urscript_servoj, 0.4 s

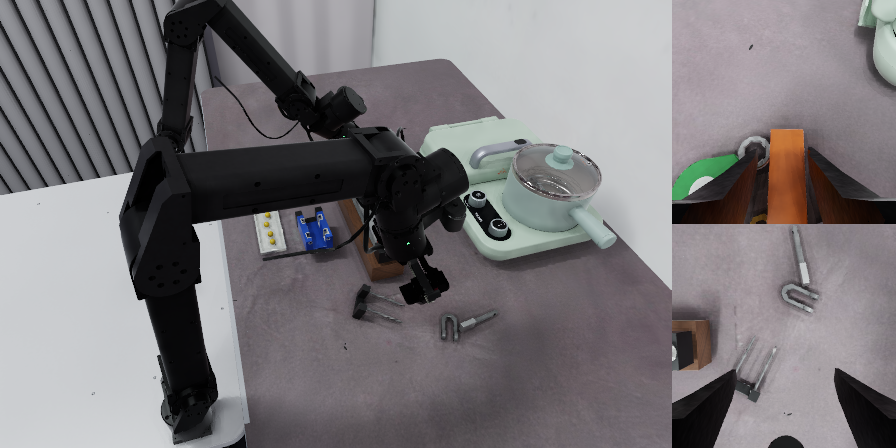R joints 11 97 84 -63 3 11, 358 -242 139, 26 -1 -97, -1 -100 1, 73. L joints -20 109 57 3 -28 -27, 451 234 35, 70 26 -66, 33 -94 -2, 38. Camera 136 -619 687, 19 68 -71, 96 -27 -1
servoj([0.1936, 1.6854, 1.4700, -1.0959, 0.0585, 0.1899]) # right
rq_move(44) # right
servoj([-0.3427, 1.9080, 1.0018, 0.0543, -0.4970, -0.4668]) # left
rq_move(145) # left

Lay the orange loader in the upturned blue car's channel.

rq_move(47) # right
servoj([-0.3347, 1.9310, 1.0152, 0.0758, -0.4801, -0.4461]) # left
rq_move(214) # left
